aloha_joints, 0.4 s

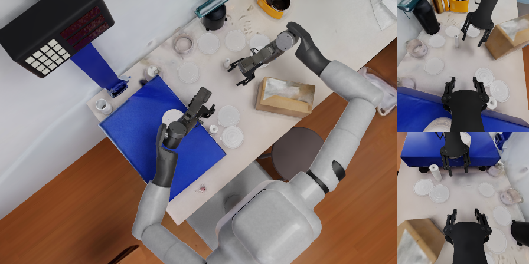R joints 55 72 -68 -77 36 -7 65, 434 -314 96, 19 68 -71, 98 -13 14, 56. L joints -51 13 63 -85 -31 51 -30, 432 -162 96, 15 -70 -70, -97 -22 2, 55. Camera 237 57 1544, 9 -8 -99, -66 -75 0
[-0.892, 0.220, 1.097, -1.484, -0.541, 0.898, -0.517, 0.76, 0.957, 1.257, -1.193, -1.343, 0.627, -0.124, 1.142, 0.77]

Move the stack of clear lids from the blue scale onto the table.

[-1.052, 0.500, 1.078, -1.615, -0.596, 0.858, -0.789, 0.76, 0.973, 1.279, -1.176, -1.672, 0.665, 0.186, 0.932, 0.76]
